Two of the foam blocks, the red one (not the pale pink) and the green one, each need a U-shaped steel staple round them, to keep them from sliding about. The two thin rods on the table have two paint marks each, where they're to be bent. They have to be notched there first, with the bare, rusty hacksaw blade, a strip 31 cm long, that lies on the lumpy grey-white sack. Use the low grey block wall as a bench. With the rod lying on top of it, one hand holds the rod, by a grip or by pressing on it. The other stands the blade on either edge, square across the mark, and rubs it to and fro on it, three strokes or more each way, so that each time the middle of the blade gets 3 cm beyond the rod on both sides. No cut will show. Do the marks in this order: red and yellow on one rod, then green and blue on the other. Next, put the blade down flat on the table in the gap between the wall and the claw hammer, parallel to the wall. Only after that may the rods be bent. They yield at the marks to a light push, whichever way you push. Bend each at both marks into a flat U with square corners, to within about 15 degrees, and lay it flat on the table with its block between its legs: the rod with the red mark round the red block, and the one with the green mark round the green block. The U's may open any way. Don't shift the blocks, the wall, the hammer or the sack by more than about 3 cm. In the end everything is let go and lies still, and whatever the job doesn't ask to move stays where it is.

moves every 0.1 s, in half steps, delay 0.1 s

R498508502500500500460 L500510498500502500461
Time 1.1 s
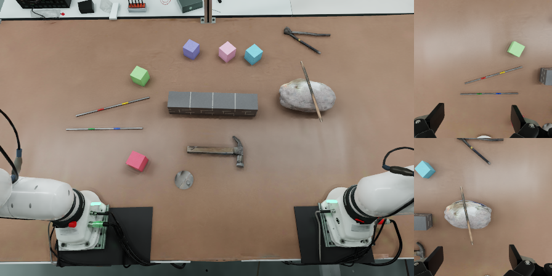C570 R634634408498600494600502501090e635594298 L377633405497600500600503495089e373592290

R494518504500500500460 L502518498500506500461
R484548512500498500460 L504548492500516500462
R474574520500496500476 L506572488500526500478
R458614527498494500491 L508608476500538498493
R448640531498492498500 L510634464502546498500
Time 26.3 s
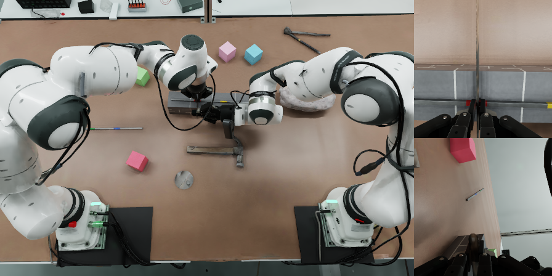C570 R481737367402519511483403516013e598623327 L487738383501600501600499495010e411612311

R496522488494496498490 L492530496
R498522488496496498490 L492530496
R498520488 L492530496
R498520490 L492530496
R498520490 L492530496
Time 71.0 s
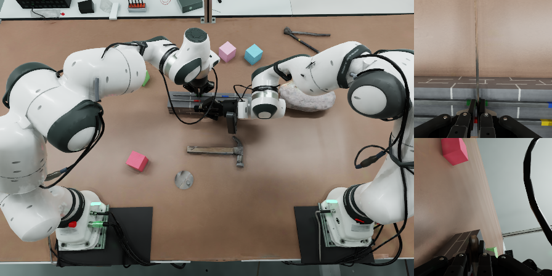C570 R483734369402517508485404525013e603622330 L489738389500600500600500494009e417616311

R486486358502498492490e500458458 L492540496
R488484334504496492490e499452450 L492540496
R496488356504496492490 L492540496
R501494390504498492490 L492540496
R509510456506500492490 L492540496
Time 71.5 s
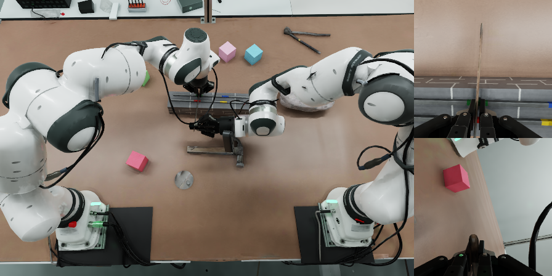C570 R480730347402517506485405526013e603617325 L489738389500600500600500494009e416616311

R510526506506502494490 L492540496
R509538566504502496490 L492540496
R511546606504502496490 L492540496
R506550636 L492540496
R502552652 L492540496
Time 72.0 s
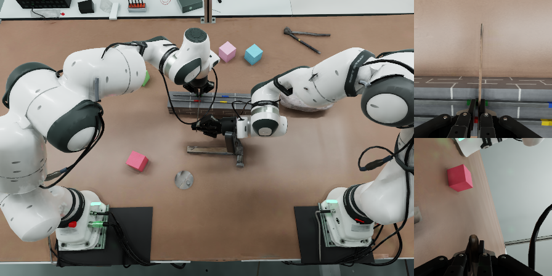C570 R482731351402519507484404524013e603617324 L489738389500600500600500494010e416616311

R496552630 L492540496
R493550602 L492540496
R489544558 L492540496
R488536526 L492540496
R486530508500496494490 L492540496
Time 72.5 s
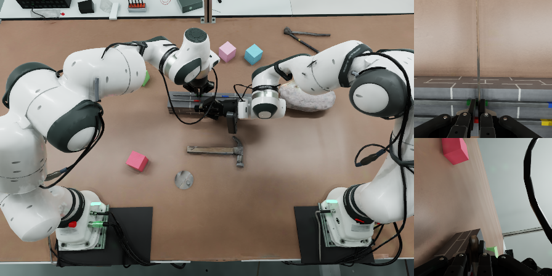C570 R484735371402518509485404524013e604623331 L489738389500600501600500494010e416616311

R488528502500496494490 L492540496
R490528500500496494490 L492540496
R490528500500496494490 L492540496
R490528500 L492540496
R490526498 L492540496
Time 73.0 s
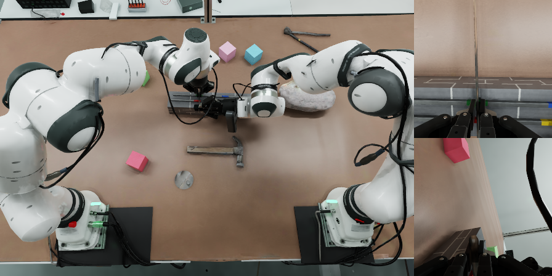C570 R484735372402518508484404523013e604624332 L489738389500600501600500494009e416616311

R494524496 L492540496
R496522496 L492540496
R496522496 L492540496
R496522496 L492540496
R494510478 L492540496
R494500460 L492540496
R491490416 L492540496
R487480374 L492540496
R488474332 L494540498
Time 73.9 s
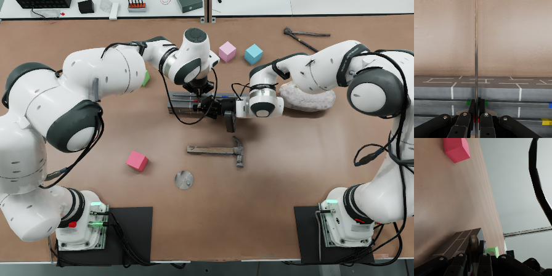C570 R482735370402519508484404524013e603624331 L489738389500600500600500495010e416616311

R496472314 L496540500
R506476340 L496540500
R517480374 L496540500
R527496444 L496540500
R530512500 L496540500
